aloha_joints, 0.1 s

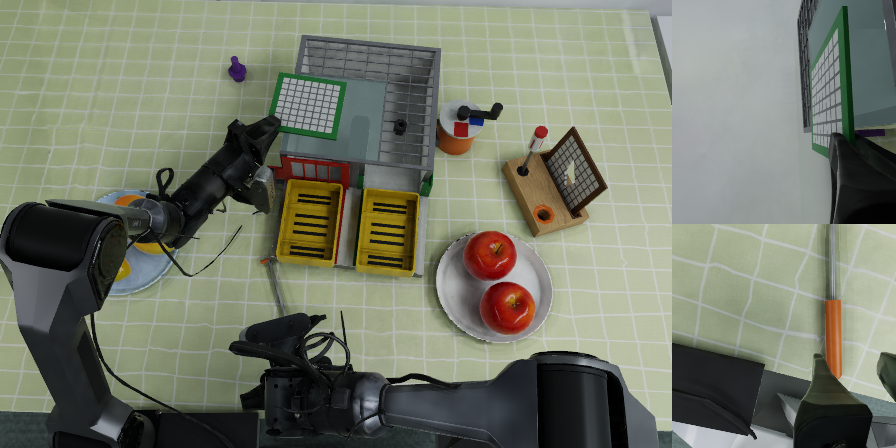R joints 85 104 -70 -15 55 77, 77 54 69, 18 5 -98, 29 -96 1, 43. L joints -12 116 -46 29 -66 79, 460 118 120, 80 -59 -7, -5 5 -100, 4. Camera -6 0 850, 38 2 -92, 4 -100 0
[-0.211, 2.032, -0.804, 0.507, -1.157, 1.375, 0.04, 1.479, 1.808, -1.223, -0.265, 0.965, 1.342, 0.42]

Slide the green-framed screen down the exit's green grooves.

[-0.209, 2.030, -0.801, 0.512, -1.142, 1.373, 0.00, 1.485, 1.771, -1.221, -0.269, 0.979, 1.330, 0.41]
